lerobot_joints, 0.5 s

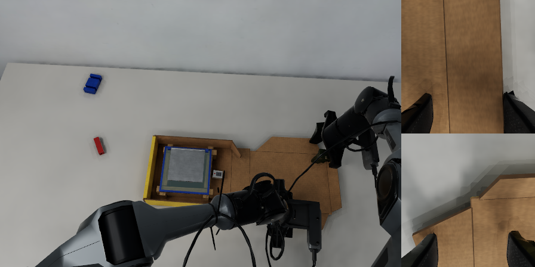R joints -8 119 -80 16 59 75, 387 -304 34, -1 24 -97, -100 3 2, 49. L joints -66 136 -107 -2 42 28, 214 -215 30, 13 -37 -92, -99 4 -16, 50. Camera 14 -31 821, 45 3 -89, 6 -100 0
{"right_j1.pos": -8.1, "right_j2.pos": 119.3, "right_j3.pos": -80.4, "right_j4.pos": 15.9, "right_j5.pos": 58.8, "right_j6.pos": 74.8, "right_grip.pos": 49, "left_j1.pos": -65.6, "left_j2.pos": 135.5, "left_j3.pos": -107.2, "left_j4.pos": -1.8, "left_j5.pos": 41.9, "left_j6.pos": 28.3, "left_grip.pos": 50}

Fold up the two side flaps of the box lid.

{"right_j1.pos": -8.8, "right_j2.pos": 113.3, "right_j3.pos": -72.5, "right_j4.pos": 17.2, "right_j5.pos": 55.1, "right_j6.pos": 72.3, "right_grip.pos": 26, "left_j1.pos": -60.1, "left_j2.pos": 139.5, "left_j3.pos": -119.2, "left_j4.pos": -12.0, "left_j5.pos": 54.0, "left_j6.pos": 36.2, "left_grip.pos": 26}
